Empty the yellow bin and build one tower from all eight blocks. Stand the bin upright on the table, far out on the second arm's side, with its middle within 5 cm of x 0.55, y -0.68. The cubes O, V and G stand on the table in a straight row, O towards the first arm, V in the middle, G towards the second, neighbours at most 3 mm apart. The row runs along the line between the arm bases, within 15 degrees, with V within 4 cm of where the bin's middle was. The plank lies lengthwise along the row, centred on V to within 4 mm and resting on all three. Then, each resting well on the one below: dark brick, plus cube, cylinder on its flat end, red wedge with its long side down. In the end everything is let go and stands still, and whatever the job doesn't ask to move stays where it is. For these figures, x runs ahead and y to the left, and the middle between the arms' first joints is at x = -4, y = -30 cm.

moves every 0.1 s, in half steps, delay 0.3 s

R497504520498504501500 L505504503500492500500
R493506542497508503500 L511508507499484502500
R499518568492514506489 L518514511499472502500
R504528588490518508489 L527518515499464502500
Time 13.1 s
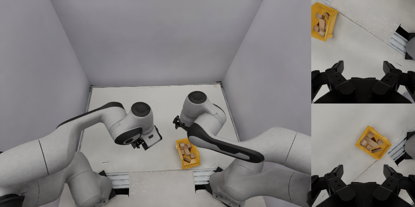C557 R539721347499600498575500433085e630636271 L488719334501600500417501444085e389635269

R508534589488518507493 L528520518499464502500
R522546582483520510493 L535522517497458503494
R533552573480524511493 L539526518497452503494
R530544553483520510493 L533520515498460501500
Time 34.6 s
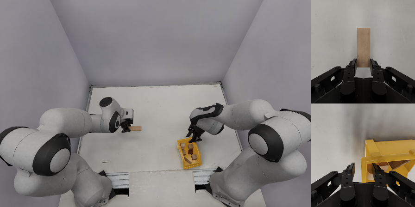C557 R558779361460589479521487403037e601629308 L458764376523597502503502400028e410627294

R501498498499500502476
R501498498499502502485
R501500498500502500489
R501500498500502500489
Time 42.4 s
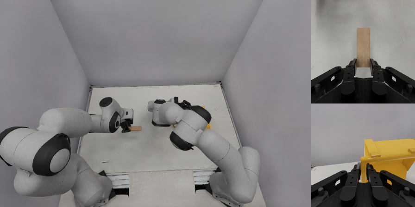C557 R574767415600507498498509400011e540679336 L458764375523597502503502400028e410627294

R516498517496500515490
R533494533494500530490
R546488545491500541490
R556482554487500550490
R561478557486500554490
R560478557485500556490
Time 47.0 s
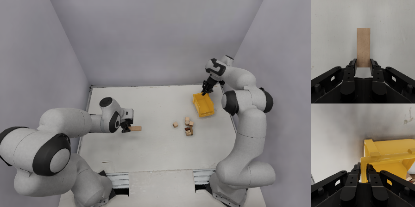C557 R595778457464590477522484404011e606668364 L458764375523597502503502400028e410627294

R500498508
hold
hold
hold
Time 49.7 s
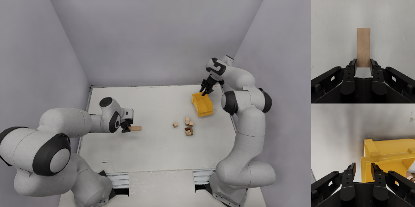C557 R594778458460589476523484404034e607671365 L458764375523597502503502400028e410627294

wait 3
R507482506
R514462510
R507432498501502496500
R499408481502502492500
R477416453504504486500
R457434427503506482500
R442456406504508478500
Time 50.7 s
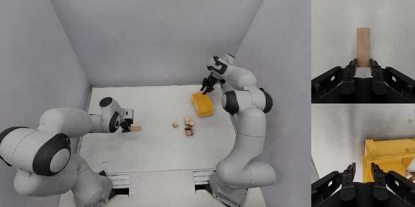C557 R595774460460589478523486404034e607669364 L458764375523597502503502400028e410627294

R438474399506508477500
R439480395506510477500
R445480395508510477500
R449482394508510477500
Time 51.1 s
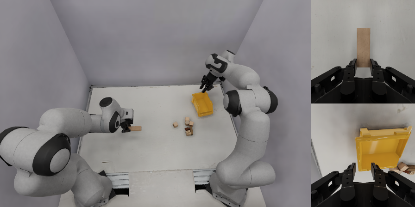C557 R589764455464591480521487403034e603658357 L458764375523597502503502400028e410627294

R451482396510510478500
R451484396510510478500
R450494398509510480500
R450502400509510482500
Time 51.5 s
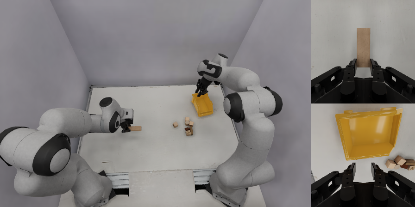C557 R579762443472595484517488402034e598647346 L458764375523597502503502400028e410627294

R451510402509510482500
R450516406511510482507
R450520408511510482507
R447520410510508484500
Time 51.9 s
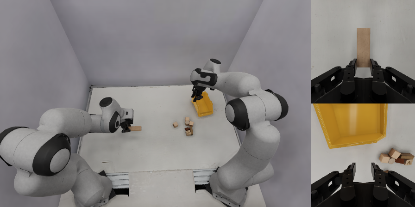C557 R570761431480597488513490401034e594640336 L458764375523597502503502400028e410627294

R447520410510508484500
R445520411510508484500
R446520414510508486500
R463512435509506490500
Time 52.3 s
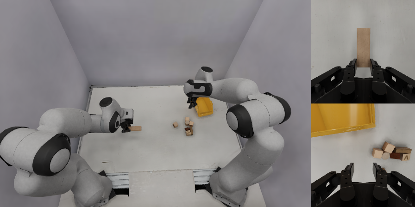C557 R561764419487599491510492401041e592636329 L458764375523597502503502400028e410627294

R468512442509506490506
R474510450508506492506
R473510452508508492500
R473510454508506492500
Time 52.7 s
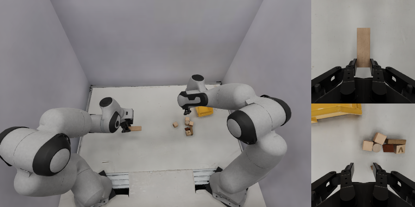C557 R553768409493600494507494400042e590635324 L458764375523597502503502400028e410627294

R476508459508506494500
R482504466507504496500
R487502472507504496500
R490500477507504498500
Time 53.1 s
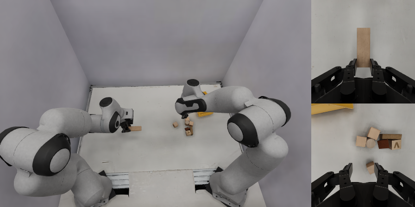C557 R549770403497600496505496400047e589634322 L458764375523597502503502400028e410627294

R490500477505504497500
R488502476505504497500
R488502476505502495500
R488502476505502497500
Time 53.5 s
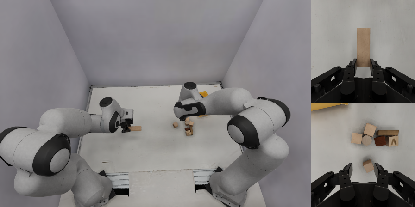C557 R546770400498600497504497400047e588634321 L458764375523597502503502400028e410627294

R490502481507502498500
R495500486506502500500
R499498489506502500500
R501498490
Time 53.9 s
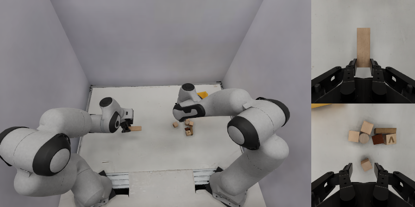C557 R545771398500600497504497400047e588634320 L458764375523597502503502400028e410627294

R501498490
R501498490
R499498489
R498498491
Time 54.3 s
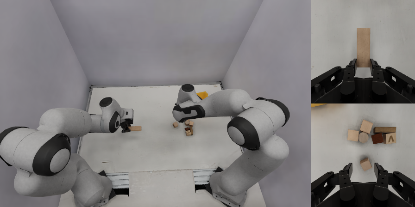C557 R544771398500600498504498400047e588633320 L458764375523597502503502400028e410627294

R499498496
hold
hold
hold
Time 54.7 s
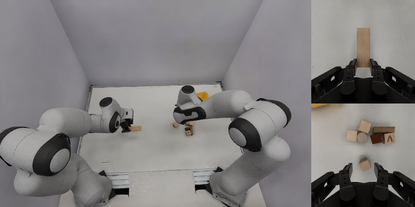C557 R544771396500600500503500400047e588633319 L458764375523597502503502400028e410627294

R499502504
hold
R499502504
R499502504
R499502504
R499502504
R499502504
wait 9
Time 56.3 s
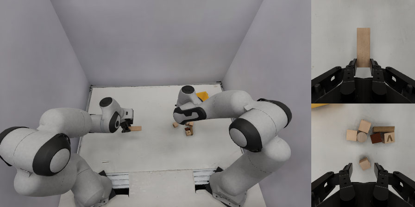C557 R544771396500600500503500400047e588633318 L458764375523597502503502400028e410627294

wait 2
R499500498499494496500
R493500496501490490500
R486504492503478482500
R475508485505472474500
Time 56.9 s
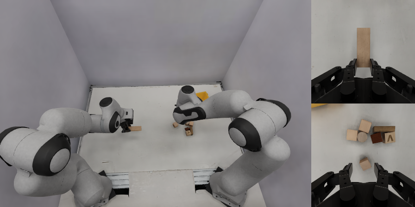C557 R544771397500600500503500400047e588633319 L458764375523597502503502400028e410627294

R466514481506466470500
R462520478505464466500
R464524480505462466500
R465528483505462464500
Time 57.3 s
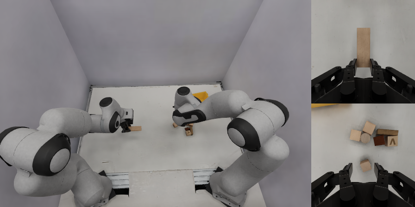C557 R543772397508600504514503401047e586634319 L458764375523597502503502400028e410627294

R470530488507466467500
R475530491506472470500
R481526493504476476500
R490518497503486482500
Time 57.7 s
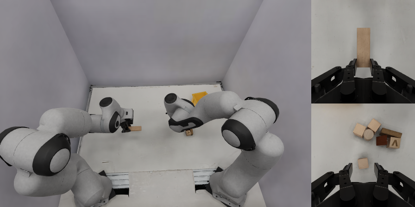C557 R538775394522597511534503406047e581635321 L458764375523597502503502400028e410627294

R498514499501492488500
R503512503500498492500
R506512502502500494500
R506514502502500494500
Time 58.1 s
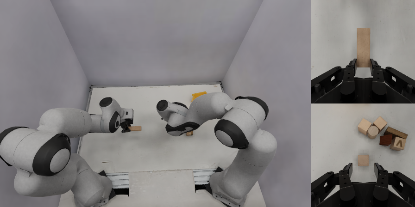C557 R535780393530594517546501411047e576638324 L458764375523597502503502400028e410627294

R508516502
R506512502
R503506503
hold
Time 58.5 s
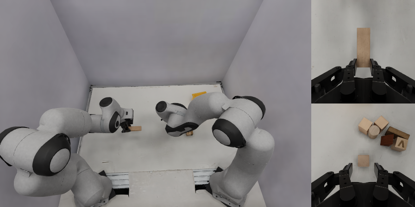C557 R535782393532593517547500412047e575639325 L458764375523597502503502400028e410627294

hold
hold
hold
hold
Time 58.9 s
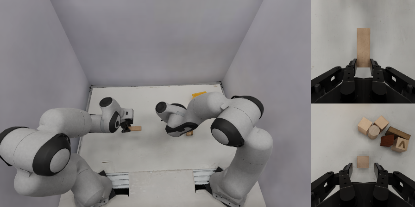C557 R536783393533593517547500412047e574640326 L458764375523597502503502400028e410627294

hold
hold
hold
hold
hold
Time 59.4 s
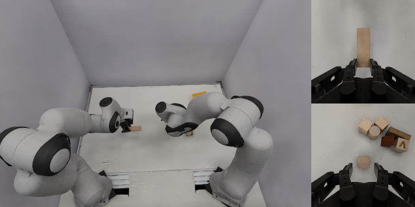C557 R536783393533593517547500412047e574640326 L458764375523597502503502400028e410627294

hold
R504510501
R508520502
R510526503
R505524503
R503524505
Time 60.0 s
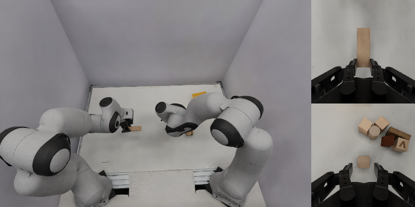C557 R536783393533593518547500412047e573640326 L458764375523597502503502400028e410627294

R498522506
R498522506
R498522506
R498520506
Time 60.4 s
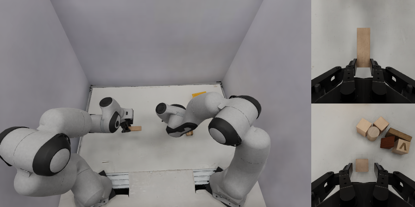C557 R538786393535592517546499411047e572641327 L458764375523597502503502400028e410627294

R497516503
R495510503
R493506502
R493504502
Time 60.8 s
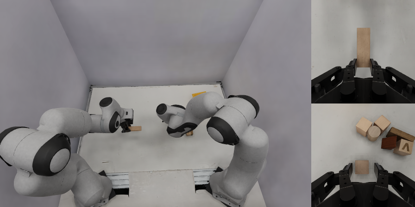C557 R539788394535592517546499411047e572642328 L458764375523597502503502400028e410627294

R493504502
R493504502
R495504503
R498504501
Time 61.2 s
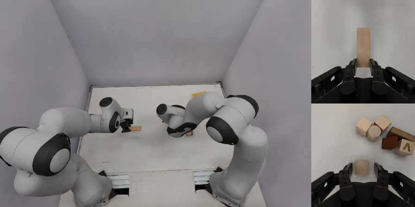C557 R539789394535592517546499411047e571643329 L458764375523597502503502400028e410627294

hold
hold
hold
R500498500500500500460
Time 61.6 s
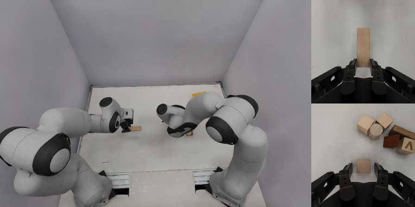C557 R538789394533593518547500412047e571643329 L458764375523597502503502400028e410627294

R502498501500500500460
R502498501500500500460
R500498500500500500466
R501498498500500500472
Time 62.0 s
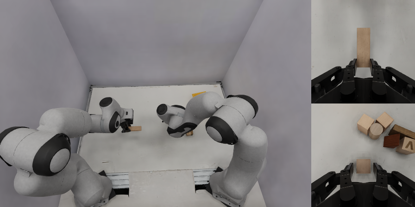C557 R538790394533593518547500412039e571643329 L458764375523597502503502400028e410627294

R501498498500500500472
R501498498500500500472
hold
hold
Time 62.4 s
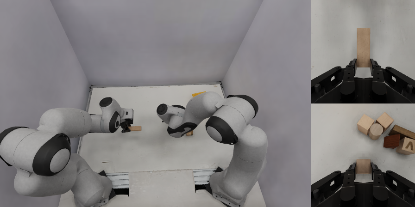C557 R538790394533593518547500412028e571643329 L458764375523597502503502400028e410627294

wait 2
R501478498
R501456496
R511436468500508500490
R523420436498514499490
R535430404497522497490
R540444384496526499490
R544458377496528499490
R545472375494528498490
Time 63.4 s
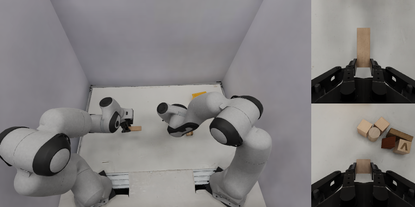C557 R538784393533593518544502410028e574640325 L458764375523597502503502400028e410627294

R544480377495528497490
R542482379495528497490
R540486380497528497490
R540488380496528499490
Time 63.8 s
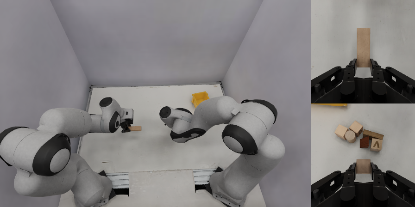C557 R543779379535593514533502406028e581634317 L458764375523597502503502400028e410627294

R541490383496528499490
R541494383496528499490
R539500388496528499490
R535502398496524499490
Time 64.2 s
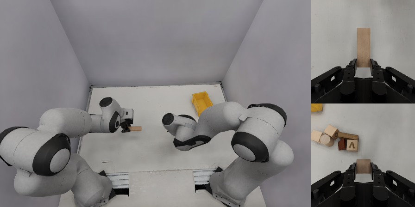C557 R548779364536593509521501402028e585631310 L458764375523597502503502400028e410627294

R526500426496518499490
R520508441498514499490
R512516454498512499490
R509520459498510501490
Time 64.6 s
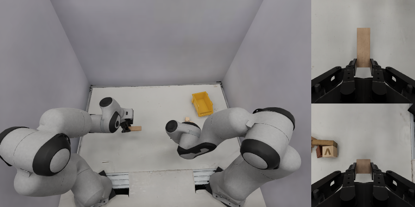C557 R553780351537593504509501400028e589630305 L458764375523597502503502400028e410627294

R502526468498506501490
R498528475496504501490
R497530481
R496530484
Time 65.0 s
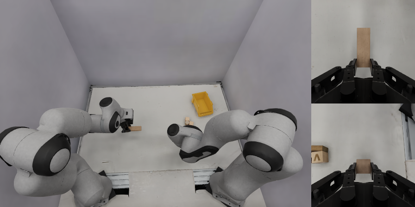C557 R555782346538592503504502400028e590629304 L458764375523597502503502400028e410627294

R497526487
R497524489
R496524493
R497522495
